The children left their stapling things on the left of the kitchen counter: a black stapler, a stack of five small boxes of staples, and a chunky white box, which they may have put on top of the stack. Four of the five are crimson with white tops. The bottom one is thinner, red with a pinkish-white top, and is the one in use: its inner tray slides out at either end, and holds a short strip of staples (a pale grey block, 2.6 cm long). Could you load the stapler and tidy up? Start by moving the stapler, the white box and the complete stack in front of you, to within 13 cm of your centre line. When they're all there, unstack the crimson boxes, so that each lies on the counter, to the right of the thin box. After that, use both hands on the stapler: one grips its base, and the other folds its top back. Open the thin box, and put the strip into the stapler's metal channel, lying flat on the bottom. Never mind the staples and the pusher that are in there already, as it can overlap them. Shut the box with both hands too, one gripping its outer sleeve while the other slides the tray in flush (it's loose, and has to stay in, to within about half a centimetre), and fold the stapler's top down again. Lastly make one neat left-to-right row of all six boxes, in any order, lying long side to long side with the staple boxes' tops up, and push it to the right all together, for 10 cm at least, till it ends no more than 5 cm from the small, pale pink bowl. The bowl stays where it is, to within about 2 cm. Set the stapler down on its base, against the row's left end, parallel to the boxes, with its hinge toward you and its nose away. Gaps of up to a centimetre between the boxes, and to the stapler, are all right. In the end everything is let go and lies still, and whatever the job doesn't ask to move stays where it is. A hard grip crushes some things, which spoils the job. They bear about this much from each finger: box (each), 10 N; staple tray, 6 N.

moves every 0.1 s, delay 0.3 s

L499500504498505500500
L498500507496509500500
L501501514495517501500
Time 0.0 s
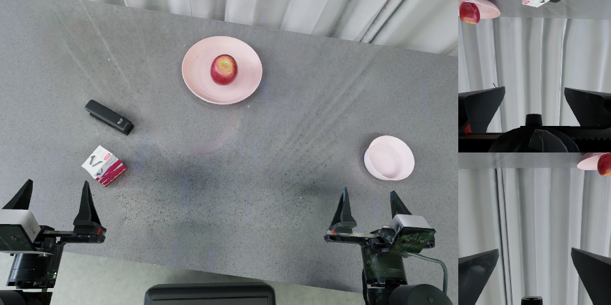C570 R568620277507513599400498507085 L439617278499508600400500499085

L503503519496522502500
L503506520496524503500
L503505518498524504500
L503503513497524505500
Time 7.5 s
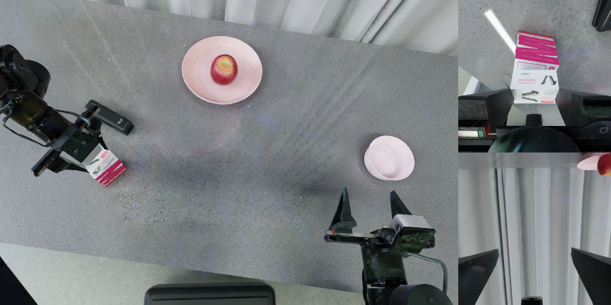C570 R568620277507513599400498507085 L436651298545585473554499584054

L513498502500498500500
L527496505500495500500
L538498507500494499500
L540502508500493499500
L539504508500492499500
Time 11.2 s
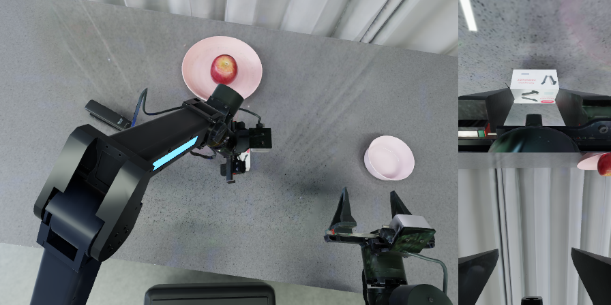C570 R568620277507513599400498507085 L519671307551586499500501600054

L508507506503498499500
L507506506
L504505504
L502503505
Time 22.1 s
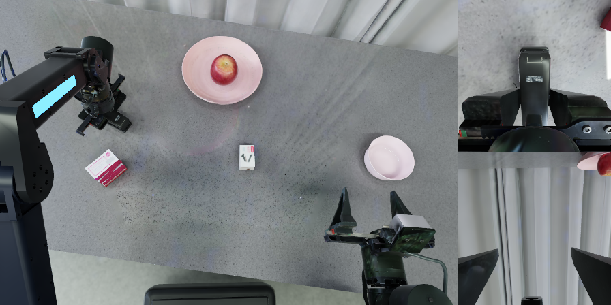C570 R568620277507513599400498507085 L433672336480598509454498411034

L505500498500505500500
L510499497500510500500
L516500495500516500500
L521500494501520500500
L522501494501522499500
L521500495501522499500
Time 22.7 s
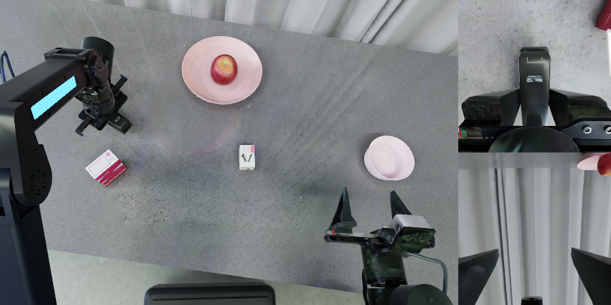C570 R568620277507513599400498507085 L434671335480597510447498415034

L520500495500522500500
L520500494500522500500
L520501493501523499500
L519501494501523499500
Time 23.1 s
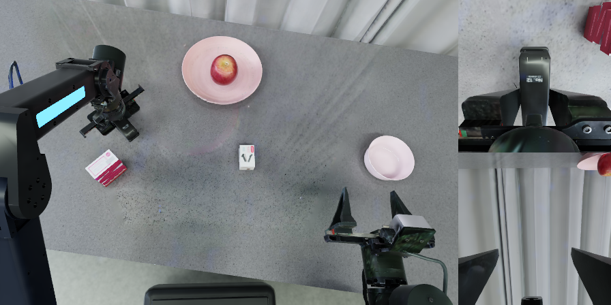C570 R568620277507513599400498507085 L442671332483597515427498432034

L519500494501523499500
L520500494501523499500
L520501493501522499500
L519501494501522499500
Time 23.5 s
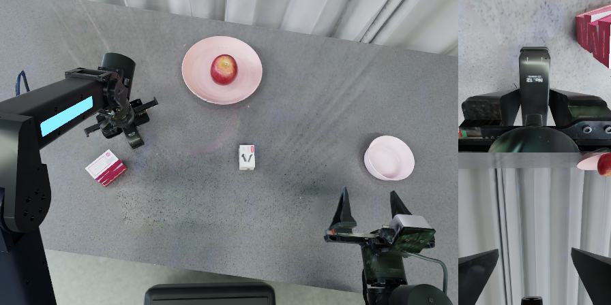C570 R568620277507513599400498507085 L448670328488597519411498455034

L518501493500523499500
L518500493501523499500
L519500492501523499500
L519501492501523498500
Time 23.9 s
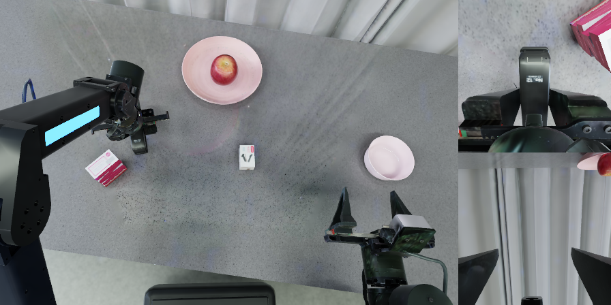C570 R568620277507513599400498507085 L454670324494597521402498482034

L521501490501523498500
L523501487500523498500
L525501486500523498500
L525501485501523498500
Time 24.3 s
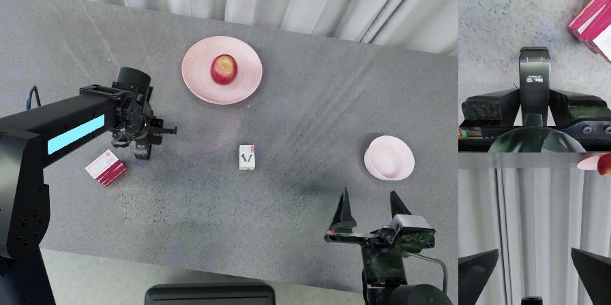C570 R568620277507513599400498507085 L459670320499598522401497510034

L523502485501522498500
L522502485501522498500
L520502484500523498500
L520502483500523498500
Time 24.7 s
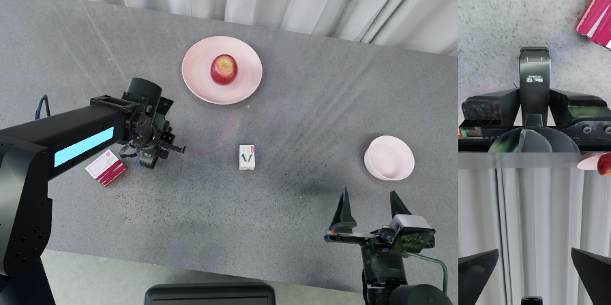C570 R568620277507513599400498507085 L466670313505598521407497537034

L519502483500523497500
L519502482500523497500
L518502482500523497500
L518503481500523497500
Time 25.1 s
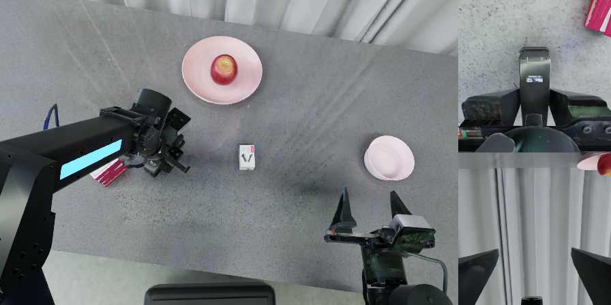C570 R568620277507513599400498507085 L471671307510598518421497561034

L517503481500523497500
L517503480500523497500
L517503480500523497500
L518503480499523496500
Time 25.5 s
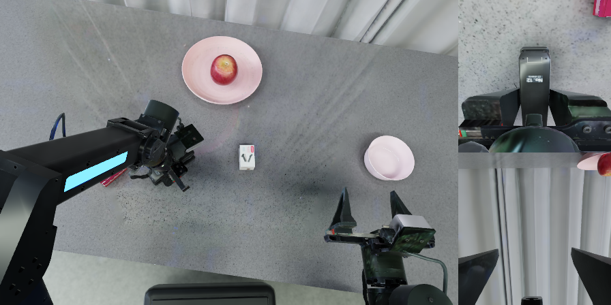C570 R568620277507513599400498507085 L475672300515598514441497581034

L518502480499523496500
L516502480499522497500
L512501485499515497500
L511503487498514497500
